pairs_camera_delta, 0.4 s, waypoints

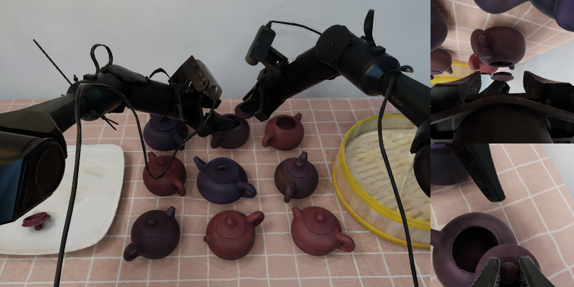R 65 -79 711, -58 28 77, 37 -75 55, 12. L 11 -60 707, 79 13 60, -37 -68 64, 61. Camera 554, -1 -69 -73

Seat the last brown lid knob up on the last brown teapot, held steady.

R: position x=+0 y=-1 z=-4 rotation rx=-0.1 ry=-0.4 rz=+0.0 grip=-5 | L: position x=+2 y=+1 z=+2 rotation rx=+0.3 ry=-0.1 rz=+0.3 grip=+1
